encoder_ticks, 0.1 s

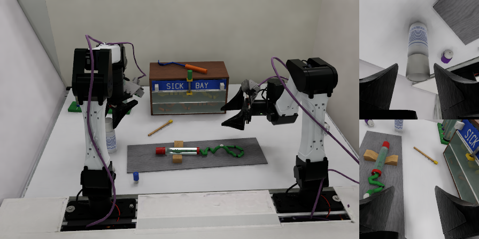R joints 7 107 38 60 -78 -23, 337 -102 109, 9 100 -4, 97 -8 23, 71. L joints -5 104 88 -74 -1 38, 307 304 117, -2 2 -100, -69 -73 0, 62. Camera -765 120 822, 83 -5 -55, -5 -100 0
2124,3262,2482,2730,1163,1790,71,1987,3232,3047,1201,2036,2483,62

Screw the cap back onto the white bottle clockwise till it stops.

2124,3262,2481,2730,1163,1790,72,1986,3235,3124,1124,2037,2482,62
